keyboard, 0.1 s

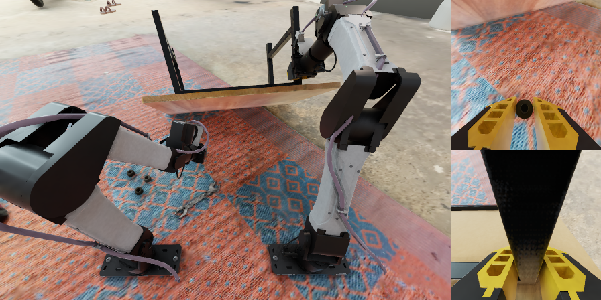R 257 296 615, -9 81 58, 99 0 14, 21. L -102 505 446, 20 66 73, 97 -1 -26, 23. Camera 546, 0 75 66, 100 0 0

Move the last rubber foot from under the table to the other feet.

R> x21 L> a11 s7 q3 x23
